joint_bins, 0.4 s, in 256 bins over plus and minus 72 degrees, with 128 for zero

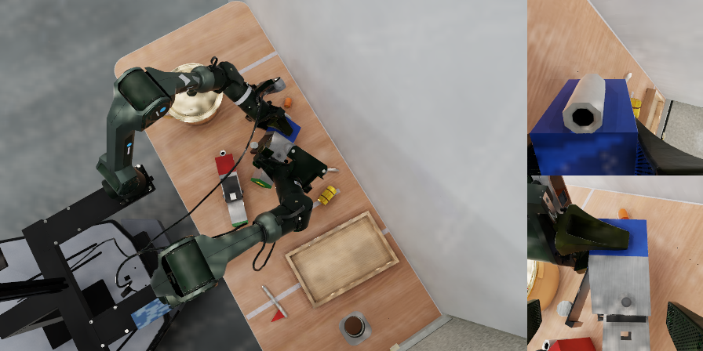R joints -2 103 -63 55 56 -59, 367 -4 124, 21 70 -68, 50 -68 -54, 97. L joints 11 119 -64 -76 57 36, 423 66 67, 39 -74 -54, 32 -44 84, 48. Camera 213 -201 1102, 10 18 -98, 87 -49 0

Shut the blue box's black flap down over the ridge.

136 138 130 139 117 120 252 128 128 128 128 128 128 9
